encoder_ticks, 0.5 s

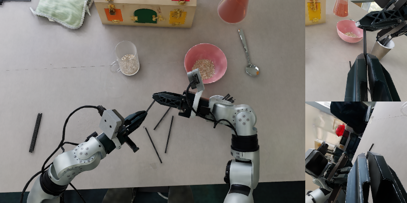R joints -55 -29 3 22 102 74 3, 330 2 192, 23 97 -10, 37 -18 -91, 2. L joints -25 48 -5 -40 -85 46 15, 286 38 176, 66 -72 -23, -67 -69 27, 3. Camera 158 2 860, 23 2 -97, 4 -100 -1
1423,1716,2082,2294,3209,2894,2082,2,1764,2596,1989,1589,1085,2576,2216,3

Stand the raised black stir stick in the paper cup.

1423,1644,2069,2232,3127,2887,2131,0,1740,2623,1968,1571,1015,2623,2320,17
